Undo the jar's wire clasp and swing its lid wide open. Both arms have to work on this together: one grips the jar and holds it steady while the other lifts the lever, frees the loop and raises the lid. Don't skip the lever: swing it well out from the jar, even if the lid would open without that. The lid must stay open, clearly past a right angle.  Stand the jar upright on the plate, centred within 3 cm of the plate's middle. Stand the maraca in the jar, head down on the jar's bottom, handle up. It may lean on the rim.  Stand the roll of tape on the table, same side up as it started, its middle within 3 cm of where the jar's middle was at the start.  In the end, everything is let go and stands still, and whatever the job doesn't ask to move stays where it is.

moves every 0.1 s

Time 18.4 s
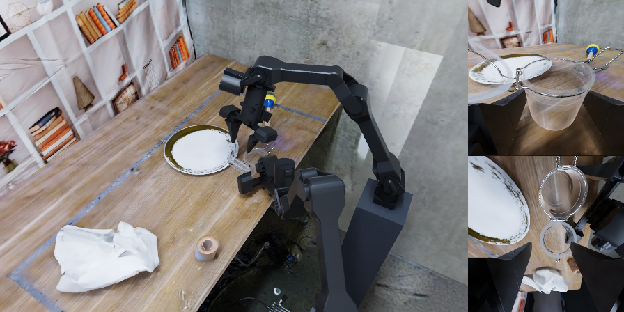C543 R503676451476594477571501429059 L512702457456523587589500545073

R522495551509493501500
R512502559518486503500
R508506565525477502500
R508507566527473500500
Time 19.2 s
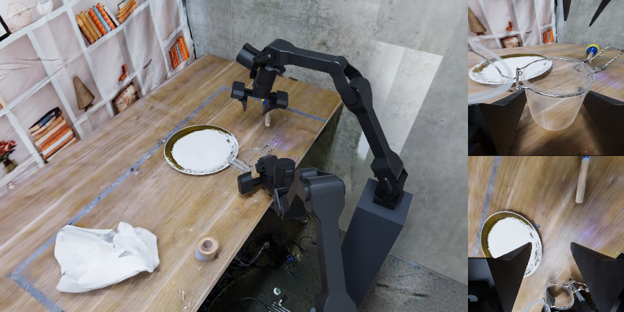C543 R512678495480597515598521496059 L512702457456523587589500545073

R516501543520462486500
R516502539519462484500
R515501533516462482500
R514501530514462482500
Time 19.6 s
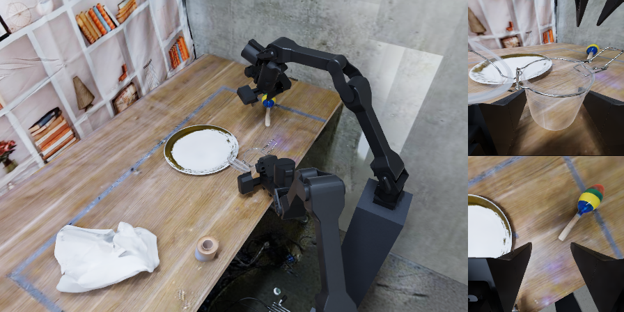C543 R519679512488594531583492555059 L512702457456523587589500545073

R512501526512461481500 L497493501
R512502522511461480500 L495486502
R510503518509461479500 L484472512500499500490
R510503517508461478500 L474458521502497500490
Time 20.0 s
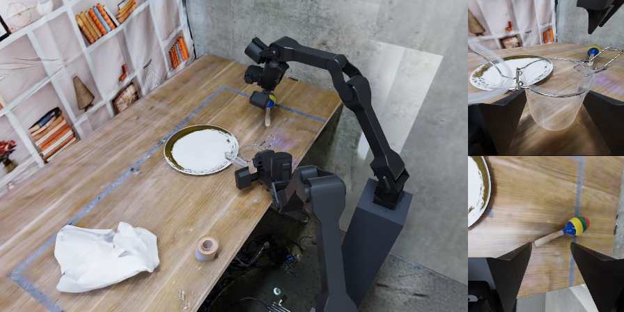C543 R523680520494592538537467587059 L509697460456525586589500545073

R508503514506461478500 L459465532502494500490
R507505512505460478500 L450481538501492501490
R505505509504461479500 L444490538501491501490
R505505508503461479500 L441493534501491500490
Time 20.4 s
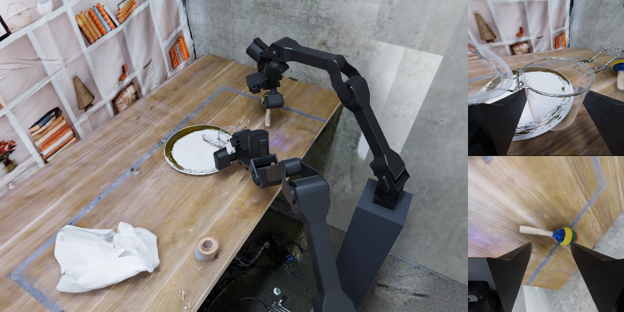C543 R526681525497591541476459588059 L488691474447525581584501554073

R504506506502460478500 L444493527502492500490
R503507505502460478500 L447497521501492500490
R501507503501460479500 L458506514501494501490
R501508502500460479500 L468514511501496501490
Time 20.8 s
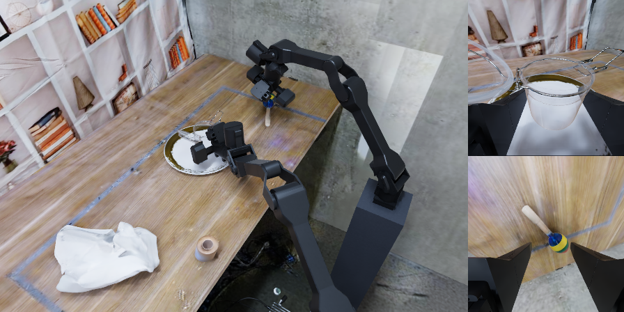C543 R527684526500591542429470564059 L470693481440524576579501562073

R501508502499464481500 L481518507
R501507502499466483500 L490518505
R500507501499473486500 L496510504
R500506500499479489500 L497504503
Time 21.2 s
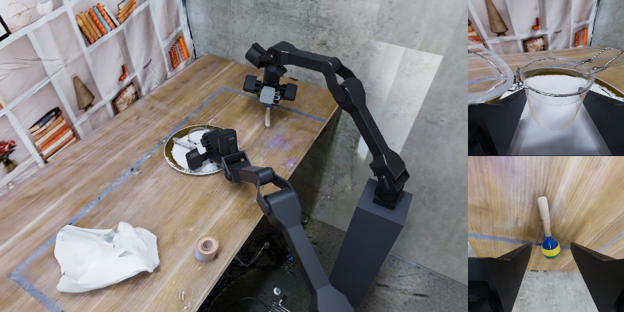C543 R528687527501592540402493520059 L465701483439524575577500563073

R499504499499486493500
R500501500500491496500
R500501500500495498500
hold
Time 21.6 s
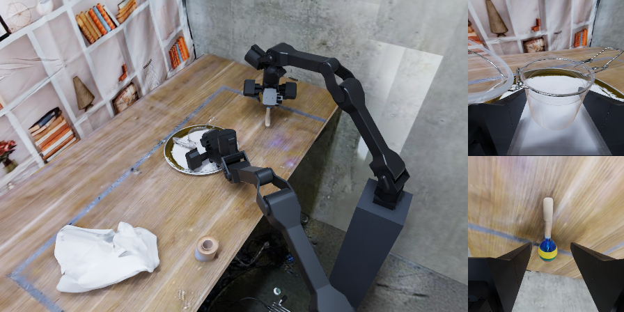C543 R528688527502592539400498509059 L465701483439523575578500563073

hold
hold
L500498500
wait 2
R501507502499500500495 L500499500500499500514
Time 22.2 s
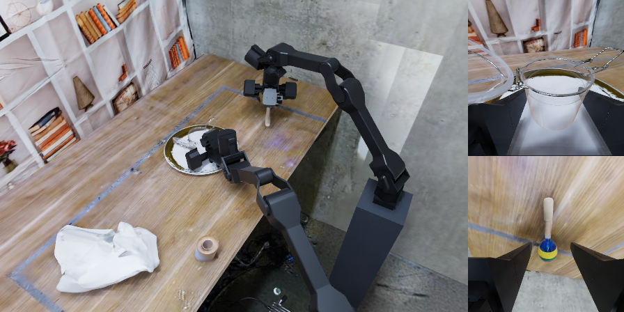C543 R528689527502592539400498509058 L465701483439523575578500563073

R501514504497499500495 L500500500500499500514
R501526508496498500492 L501499501500500500514
R501534510495498501492
R500533511496499500495 L504498495
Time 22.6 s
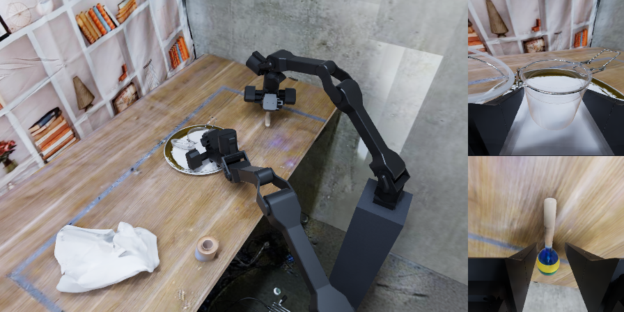C543 R529699530500594534400498507043 L465701483438523575577500563086

R500529509 L509497491
R499520507500499500496 L519493479
R499514505 L527491470
R499506502 L530489462
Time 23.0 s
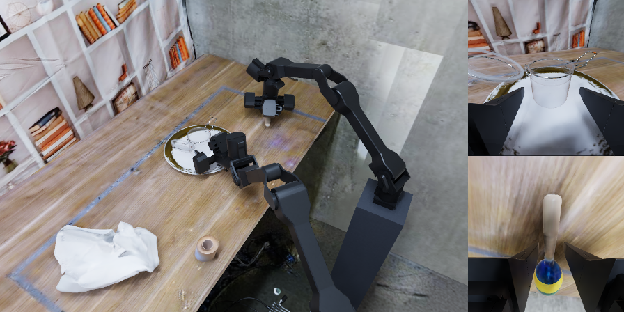C543 R529706532500594533400498506039 L473698474438523575577501563086

R500502500 L530489459499500499500
L517484453494501497500
L504478449489501495500
L495475445485502493500
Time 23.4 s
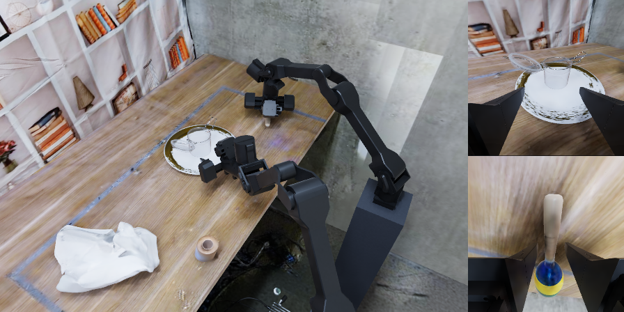C543 R529707532500594533400498507040 L478689455440533573578503563086

L494476443484503491500
L498482440484502489500
L502485439486502489500
L504492437487500489500
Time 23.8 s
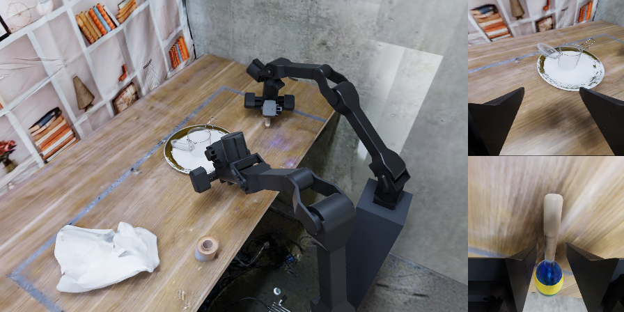C543 R529707532500594533400498507040 L478681431449556565580504560086

L504496436488498489500
L504500436488495489500
L503504435488493490500
L502506435489491490500
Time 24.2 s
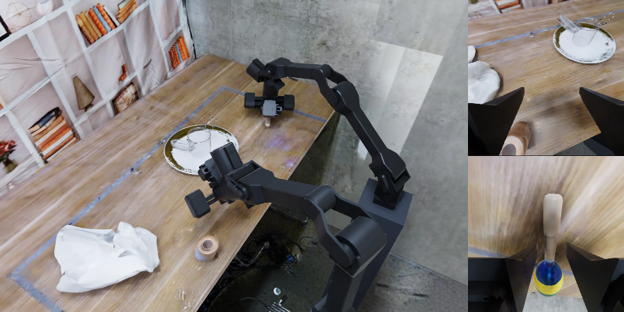C543 R529707532500594533400498506040 L479681405454572551576502565086

L501510435489490490500
L503510441491490490500
L505508447492490491500
L507506457493492493500
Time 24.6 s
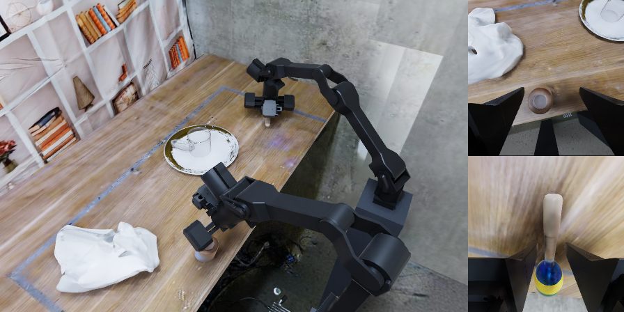C543 R529707532500594533400498506040 L480684382458583536566502575086

L507505465494493494500
L505504478496496496500
L503502486498497497500
L502500494
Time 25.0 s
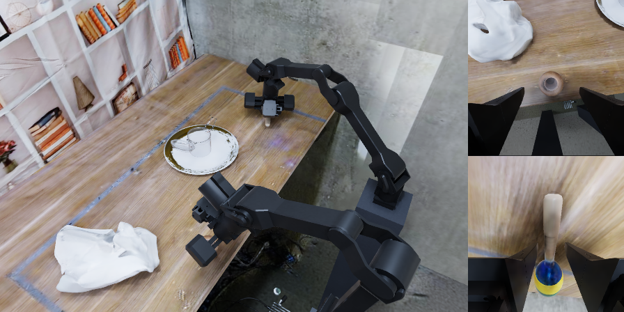C543 R529707532500594533400498506040 L482685374460587529562502578086

L501501497
L501500500
hold
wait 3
R500500500500500500492 L500506501
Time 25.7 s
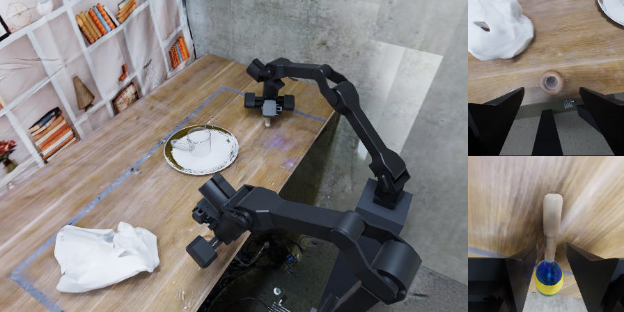C543 R529707532500594533400498506037 L482685374460587529562502578086

R501501500500500500492 L500511502
R501500500500500500485 L498523505500501500500
R500501500500500500485 L496531507
R499500500500500500485 L494533508
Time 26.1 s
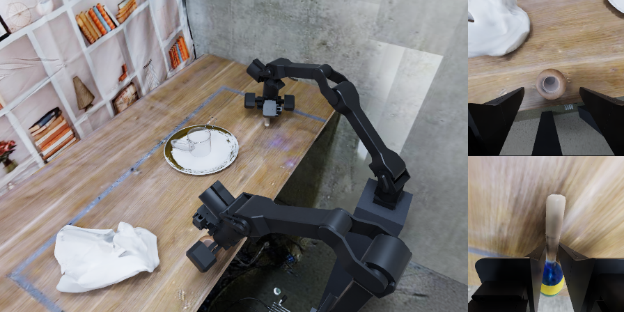C543 R529707532500594533400498506016 L482693375461587530563502578086

R499500500500500500489 L492530508
R499493500501500501493 L491526508
R500487501502500501491 L491524508
R499469501504500504495 L494517506
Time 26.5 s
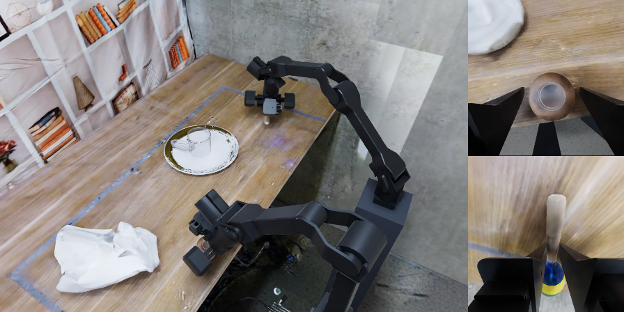C543 R529703533499594535400496506014 L478704379461587530563502578086

R498454502507501506495 L496511503
R491442499509505512495 L498505501
R484438495509509518490 L499502500
R470446488506517528490
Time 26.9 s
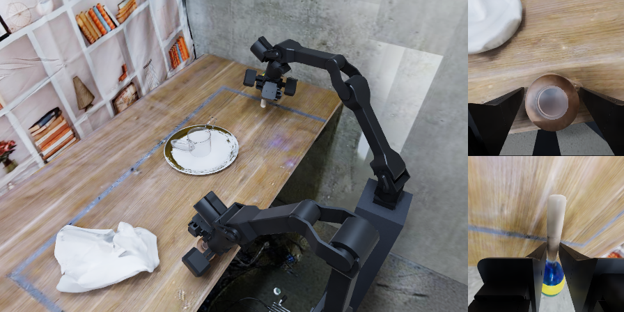C543 R524681532485587547404476514014 L478706379461587530563502578086

R460455484502523535490
R451470478496525539490
R450477477492525540490
R450480474487523541490
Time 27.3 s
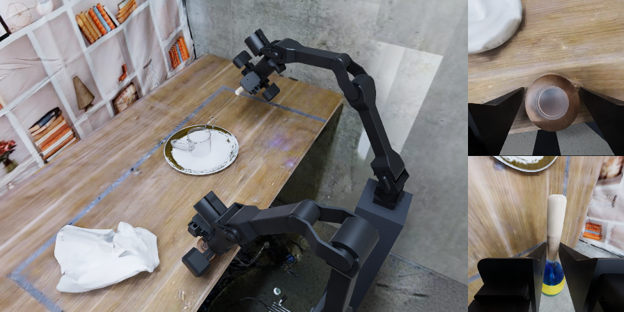C543 R507670525463577552432439542014 L477706379461587530563502578086

R451480471484521540490
R453478468480519540490
R454476465478517540490
R459476462474514538490
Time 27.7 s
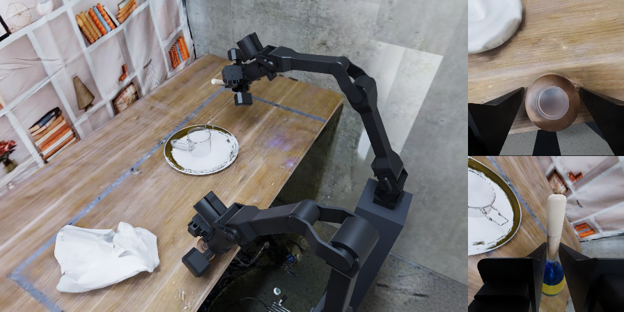C543 R486660511437561548492434575014 L477706379461587530563502578086

R461474460472513538490
R465474458470510536490
R466474455468508535490
R470483457471505529490
